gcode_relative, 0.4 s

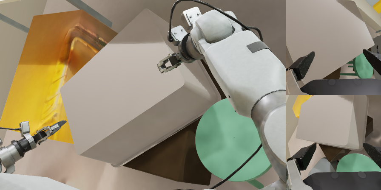R 477 -14 -69, -1 70 -71, 64 -54 -55, 100. L 235 422 -77, 67 -25 -70, 22 -83 51, 100. Camera 198 -528 710, 17 61 -78, 23 -79 -57

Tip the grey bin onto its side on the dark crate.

T1 G91 G1 X-6.6 Y38.5 Z-22.5 A0.8 B5.8 C4.5 S100.4
T2 G91 G1 X-31.2 Y14.9 Z-21.1 A-3.2 B3.8 C1.4 S100.4
